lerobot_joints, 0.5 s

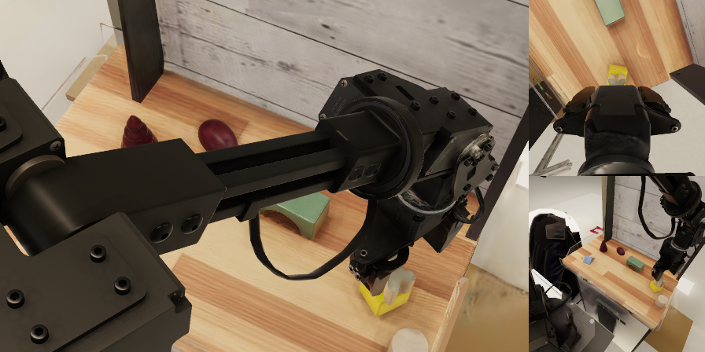R joints -25 10 22 2 57 -89, 278 -126 87, 0 0 -100, 88 -47 0, 51. Camera 11 -144 601, 47 23 -85, 44 -90 0
{"j1.pos": -25.3, "j2.pos": 9.9, "j3.pos": 22.4, "j4.pos": 2.0, "j5.pos": 57.4, "j6.pos": -88.5, "grip.pos": 99}

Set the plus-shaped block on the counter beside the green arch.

{"j1.pos": -25.0, "j2.pos": 14.5, "j3.pos": 26.2, "j4.pos": 1.8, "j5.pos": 48.7, "j6.pos": -86.9, "grip.pos": 99}
